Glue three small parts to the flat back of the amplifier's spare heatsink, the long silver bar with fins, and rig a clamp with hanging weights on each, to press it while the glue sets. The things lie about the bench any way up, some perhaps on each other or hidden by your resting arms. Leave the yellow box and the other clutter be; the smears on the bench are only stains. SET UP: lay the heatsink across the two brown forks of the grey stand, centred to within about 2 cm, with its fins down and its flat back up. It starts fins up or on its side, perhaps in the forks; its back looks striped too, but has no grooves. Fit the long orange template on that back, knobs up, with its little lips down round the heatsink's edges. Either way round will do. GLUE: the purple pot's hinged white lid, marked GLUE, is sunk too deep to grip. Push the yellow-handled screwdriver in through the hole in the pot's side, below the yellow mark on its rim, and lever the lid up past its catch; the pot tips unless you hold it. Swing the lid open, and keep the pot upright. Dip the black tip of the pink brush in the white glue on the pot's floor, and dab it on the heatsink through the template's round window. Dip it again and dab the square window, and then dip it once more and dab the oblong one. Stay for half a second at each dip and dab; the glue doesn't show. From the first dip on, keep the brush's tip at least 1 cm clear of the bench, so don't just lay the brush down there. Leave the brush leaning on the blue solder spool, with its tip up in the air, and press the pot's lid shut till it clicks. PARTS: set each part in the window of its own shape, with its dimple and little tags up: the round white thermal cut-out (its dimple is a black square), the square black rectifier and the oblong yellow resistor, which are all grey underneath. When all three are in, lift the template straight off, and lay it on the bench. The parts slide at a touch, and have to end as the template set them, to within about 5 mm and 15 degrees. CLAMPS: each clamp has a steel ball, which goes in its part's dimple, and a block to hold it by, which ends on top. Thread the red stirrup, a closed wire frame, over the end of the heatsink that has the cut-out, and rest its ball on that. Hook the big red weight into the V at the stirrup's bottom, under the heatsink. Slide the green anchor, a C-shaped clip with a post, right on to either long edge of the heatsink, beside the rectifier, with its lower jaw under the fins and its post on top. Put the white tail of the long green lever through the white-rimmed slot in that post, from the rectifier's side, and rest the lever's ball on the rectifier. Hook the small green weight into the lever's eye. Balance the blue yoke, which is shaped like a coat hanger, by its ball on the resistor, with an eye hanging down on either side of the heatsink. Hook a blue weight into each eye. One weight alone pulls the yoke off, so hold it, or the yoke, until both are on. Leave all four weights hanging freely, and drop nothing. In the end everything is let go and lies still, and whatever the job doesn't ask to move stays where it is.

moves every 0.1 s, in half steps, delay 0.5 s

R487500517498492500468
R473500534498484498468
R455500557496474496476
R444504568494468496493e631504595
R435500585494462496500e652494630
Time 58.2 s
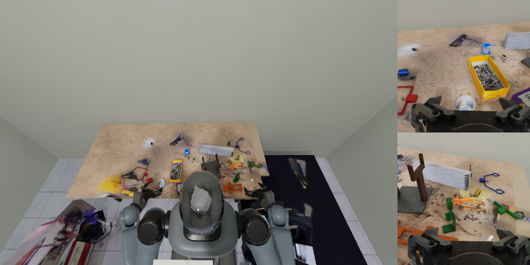C551 R579781358482560578597497525103e581735212 L418780359524559577596499471104e429746215

R433506589493458493500
R441502588495460492500
R447502580495464492500e605452663
R461502567494470494500e585436643
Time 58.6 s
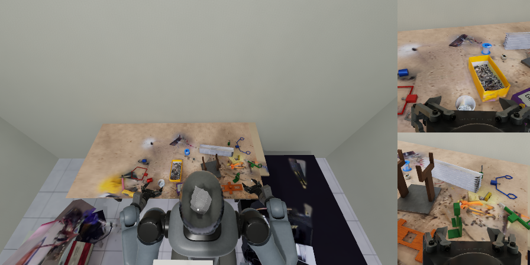C551 R571781368471563572591496540072e595737225 L418780359524559577596499471104e429746215

R477504556495476490500
R482504547495480492500
R483500543496482494500e521472584
R487500543498484494500e514478581
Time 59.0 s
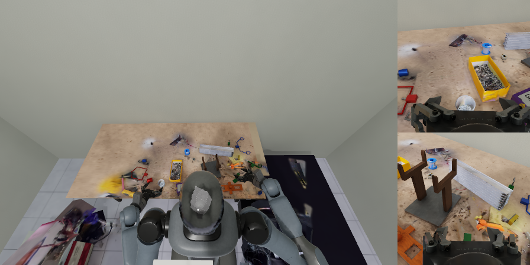C551 R556781384454567558576496565072e619733253 L418780359524559577596499471104e429746215

R489500543497482490500
R486498547497480490500
R484494555497478490500
R485498559495476488500
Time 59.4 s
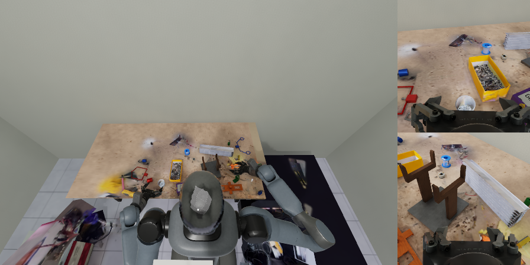C551 R551782393449572548564495576072e628727275 L418780359524559577596499471104e429746215

R485496563495474486500e475496610
R486498571496472480500e468484622
R488498577496470476500
R477500584490470471500
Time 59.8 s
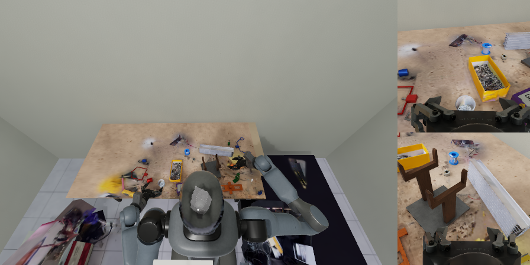C551 R548783401448577538551492585072e627726293 L418780359524559577596499471104e429746215

R473504592489472465500
R456510593485482459500
R451518590484494453500
R448520574486500455500e368424626
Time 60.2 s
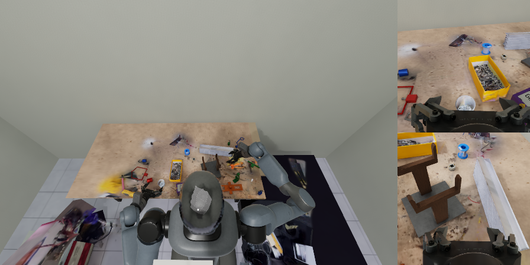C551 R544783413453585524530490595072e619726316 L418780359524559577596499471104e429746215

R457518563489502459500e368426600
R482514551493504467500
R485510537494504477500
R500506520497504488500
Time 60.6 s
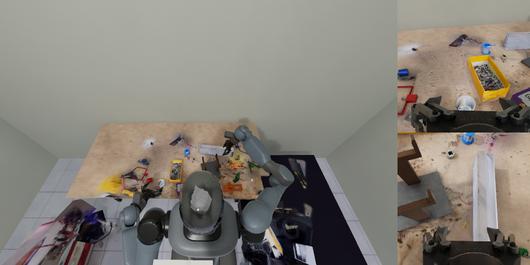C551 R536787430477597509514494599072e599718345 L418780359524559577596499471104e429746215

R503500508e483484509
R508498503e500488502
R508498505
R504500502
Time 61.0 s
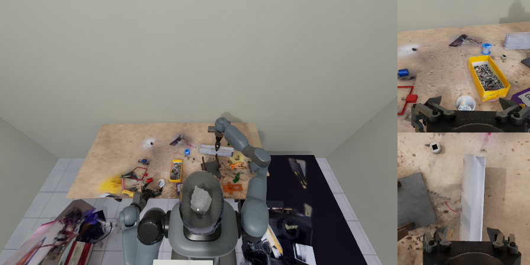C551 R528790439500600502513498599072e578708361 L418780359524559577596499471104e429746215

hold
hold
hold
R502528500
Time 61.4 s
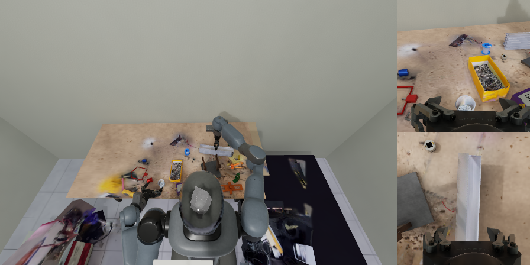C551 R528790440501600502514498599072e573706363 L418780359524559577596499471104e429746215

R504554498
R502566494
R498556496
R498532498e492498503
R498526498e492494503
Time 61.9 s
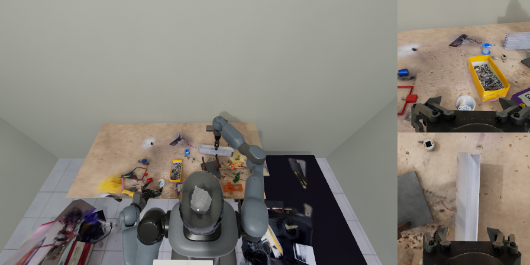C551 R529791441502600503514497599072e573707363 L418780359524559577596499471104e429746215

R504524502
R500524500
R498524496
R498518498
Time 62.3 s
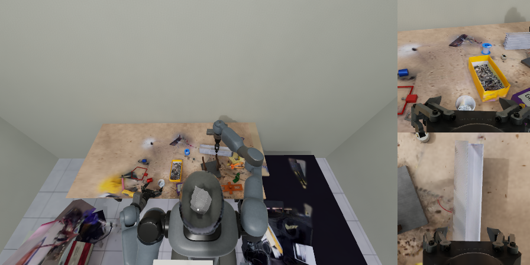C551 R528802440501600502515498599072e572711362 L418780359524559577596499471104e429746215

R498518498e492496503
R496514500e490492505
R502510502
R500510502
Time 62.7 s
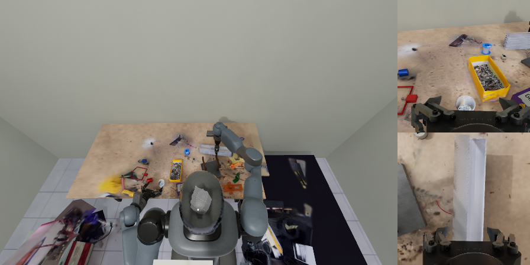C551 R529806440502600502514497599072e571712362 L418780359524559577596499471104e429746215

R498510500
R498510498
R498506498500500500460
R498504498500500500460
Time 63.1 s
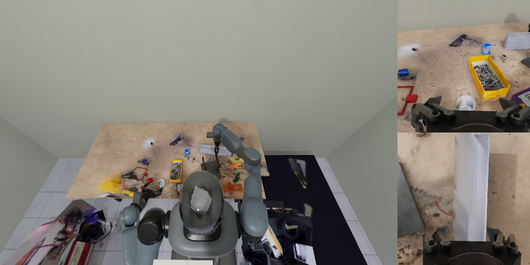C551 R529809440502600502515498599072e570712363 L418780359524559577596499471104e429746215

R496502498498500500460
R496502500498500500460
R498502500500500500460
R498502498500500500460
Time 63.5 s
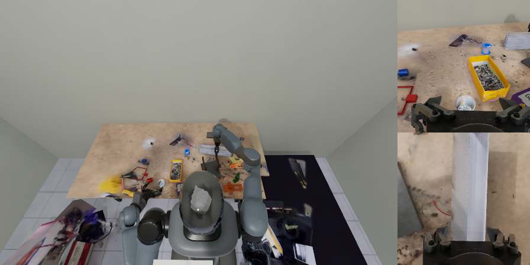C551 R529811440502600502515497599063e569712363 L418780359524559577596499471104e429746215

hold
hold
hold
hold
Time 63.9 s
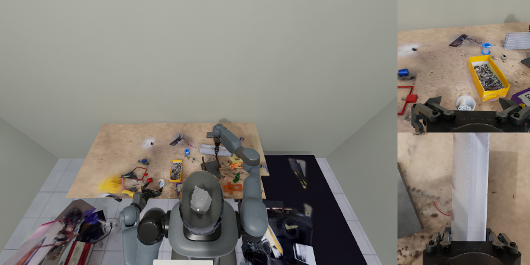C551 R529811440502600502515498599047e568712363 L418780359524559577596499471104e429746215

R498480498 L474492504
R498460498 L449484508
R500438502 L423478514e425484512
R501422512504502502490 L415476515e415474513
R505412508505508514490 L391476513
R510406505506514527490 L378470516
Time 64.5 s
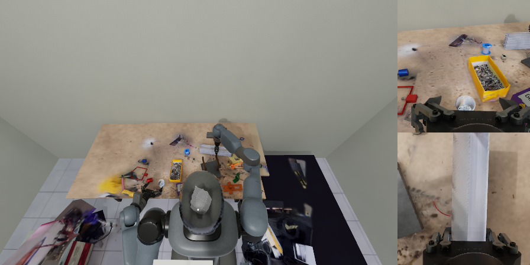C551 R529810440502600501515498599047e569711363 L417779359525559577596498471104e425745216

R520408506509520535490e601468464 L370466520
R520412506511524541490e604480454 L372466520e407454529
R518428503507520535490 L394472516e420446520
R514440503506516529490 L413484507
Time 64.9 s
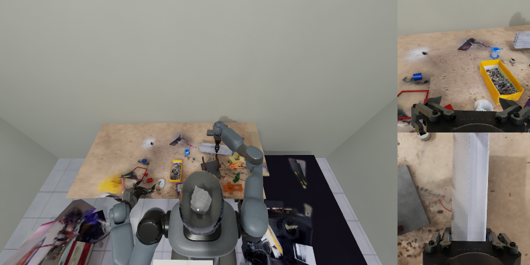C551 R529799439498600501517499598047e576707361 L401774362525559577595498470104e411743220

R506442500508516531490 L454494502
R512432501509520535490 L480498500
R524418502509526541490 Le485466489
R526408502510528547490 Le483458487
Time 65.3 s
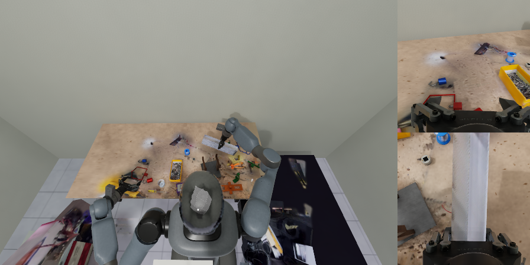C551 R535784439474596508533501594047e594704354 L377766366524559577596499471104e397738225

R528404500510528549490 L498504496
R528406498510528551490
R524404498512528551490 Le487466491
R526404498512530549490 Le483456489
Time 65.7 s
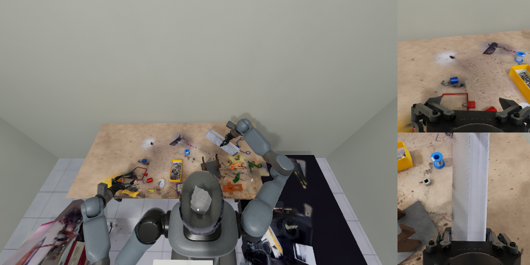C551 R537774438454587516546508589047e607706343 L372765367524559577596498471104e391734227

R526402498510530549490e545504417
R524400496510528551490e540496421
R527406494510528549490
R523412492510530547490 Le483458493
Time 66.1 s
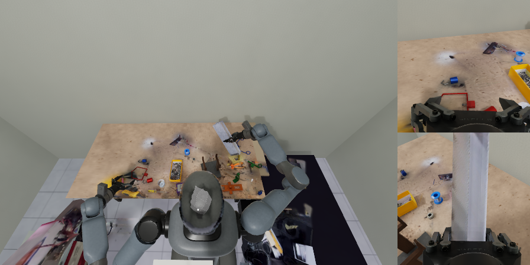C551 R543757438432565533559522578047e620711327 L372765367524559577596498471104e390730225

R511422485508530547490 Le481452492
R500430478504530548490 L500504498
R480454468496530546490
R467468461494530546490
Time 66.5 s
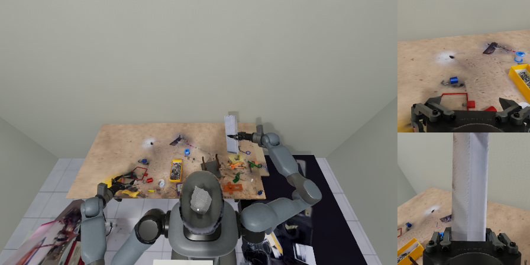C551 R549740438423536553564541565047e628713311 L372766366524559577596499471104e388725224

R446488452488530545490 Le486464497
R434504447485530543490 Le484460497
R417520437481528541490
R407532434479526540490
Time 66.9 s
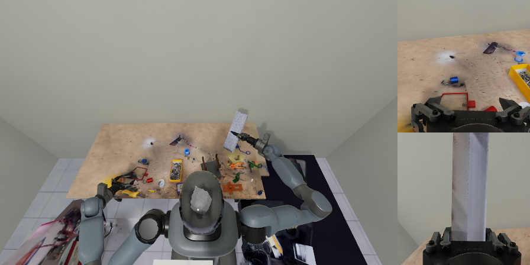C551 R552729436432512572562562549047e632712297 L371766366524559577596499471104e386720224

R397542430475524540490
R401542434475524540490e452616504 Le490470499
R410534441479520536490e440624497 Le488466499
R426524450483520533490
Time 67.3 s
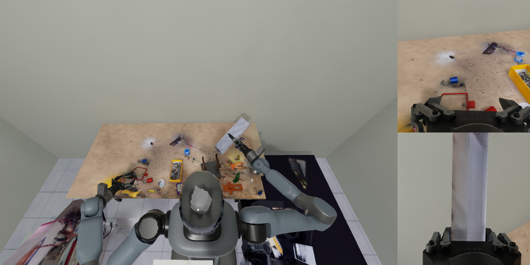C551 R544733428451503587549583525047e632716291 L372766366524560577596499471104e385717223

R447510466488518525490
R448508470490512519490e437584485
R454514472492512519490e424590468
R456524470490514523490 Le492476499
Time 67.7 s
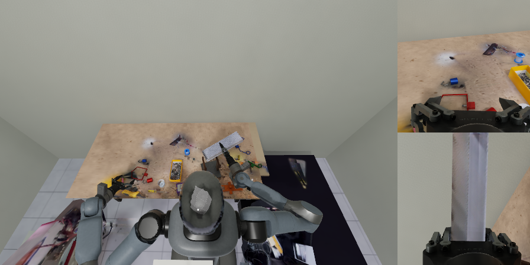C551 R526747416466512593528596498047e624732291 L372766367524559577596499471104e384715223

R471530482495510514490 Le492474499
R486528495502504506490e451544454
R502508504e467528457
R506492504
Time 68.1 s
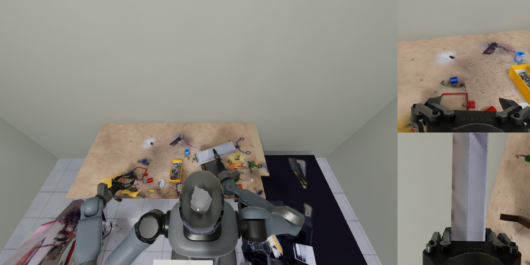C551 R516754409475517595512598485047e612750289 L372766366524559577596499471104e383713223

R505476508
R504476506
R504476506
R502476506
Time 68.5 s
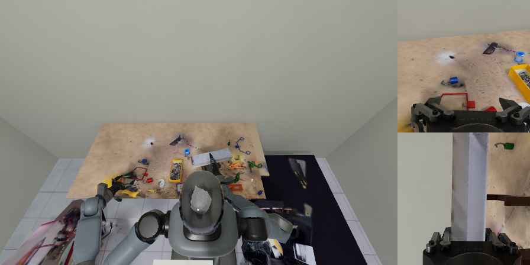C551 R512764406477521595505598480047e603759283 L372766367524559577596499471104e383711223

R500480504
R500484504
R500490502
R500496500
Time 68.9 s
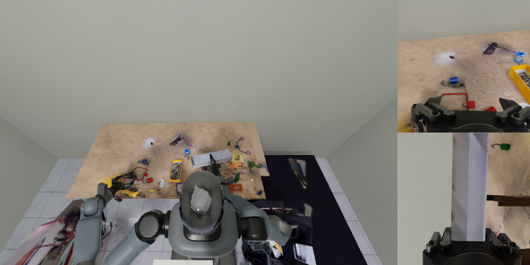C551 R512763406478520595505598480047e601761281 L372766367524559577596499471104e382710223

hold
hold
hold
hold
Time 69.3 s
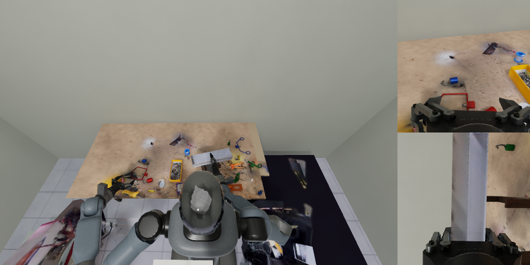C551 R513761407478518596505598482047e601761281 L372766367524559577596499471104e382710223

R500500498
R498498496504500500490
R500504498e471520462
R500516500e462526453
R506526500
R504518500
R502514500e466518467
R500514500e455522456
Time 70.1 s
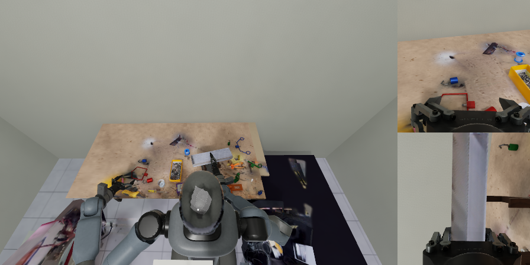C551 R512759406477515596505599486047e600761280 L372766367524559577596499471104e382710223

R504524500
R504522502
R502516506502502500490e468512473
R500516506504500500490e461516467
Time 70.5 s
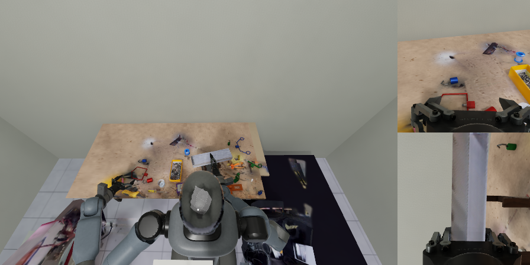C551 R512761406477515596505599486047e595764273 L372766367524559577596499471104e382710223

R500522502506500502490
R504522500508502503490
R500520500508502503490
R500524498506500502490e478504476
